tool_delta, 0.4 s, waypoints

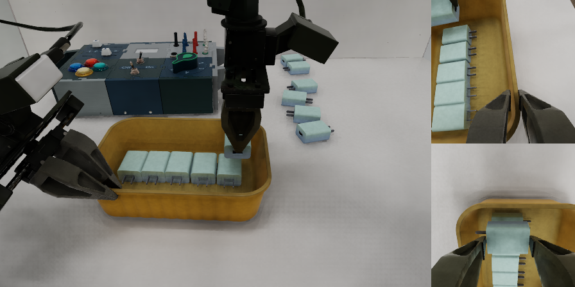R 27 226 332, 0 100 1, -6 1 -100, 47. L -130 251 246, 72 69 -3, -17 13 -98, 7. Camera 310, -1 60 80, 100 2 0

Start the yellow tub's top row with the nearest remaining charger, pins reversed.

R493499497501499499490 L500500500500500500493
